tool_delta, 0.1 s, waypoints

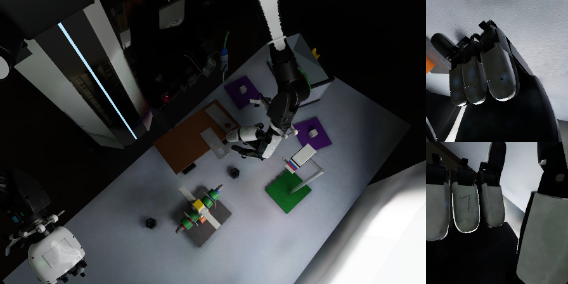R -364 728 -29, 8 99 7, -62 -1 78, 44, tips 39 102 69, 40 34 75, 23 74 8, 39 72 -5, 53 72 -17. L 60 766 293, -91 21 -36, 33 89 -32, 31, tips 30 -101 72, 31 -44 75, 19 -74 9, 32 -73 -5, 47 -73 -20. Camera 857, 0 93 36, 100 0 0

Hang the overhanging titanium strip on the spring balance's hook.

R500500500500500500507t500499500i500501500 L502508507497493497496t500500500i500500500
